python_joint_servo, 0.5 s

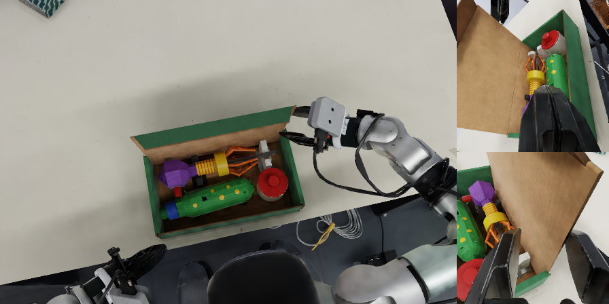R joints -50 -89 50 -10 73 4 35, 314 -127 172, 48 77 -42, 87 -49 9, 34. L joints -64 128 -101 -28 -10 -63 1, 151 132 177, 39 -86 -32, -71 -6 -70, 0. Camera 76 37 933, 27 -6 -96, -23 -97 0
right.servo_j([-0.872, -1.546, 0.875, -0.173, 1.279, 0.078, 0.618])
right.gripper.move(0.034)
left.servo_j([-1.109, 2.242, -1.755, -0.485, -0.178, -1.102, 0.009])
left.gripper.move(0.000)

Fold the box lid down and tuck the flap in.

right.servo_j([-0.648, -1.578, 0.879, -0.140, 0.931, -0.518, 0.606])
right.gripper.move(0.016)
left.servo_j([-1.079, 2.242, -1.729, -0.486, -0.180, -1.104, 0.017])
